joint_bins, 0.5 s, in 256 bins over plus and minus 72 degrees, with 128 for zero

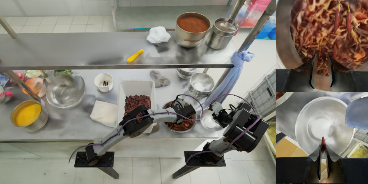R joints -42 86 33 -21 -30 -83, 224 -433 120, 50 21 -84, 65 -73 20, 9. L joints -67 146 111 -36 -25 -49, 251 -171 79, 51 -12 -86, -24 -97 -1, 23. Camera -171 48 1087, 54 1 -84, 0 -100 -2

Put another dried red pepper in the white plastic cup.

128 128 128 128 128 128 23 128 128 128 128 128 127 22
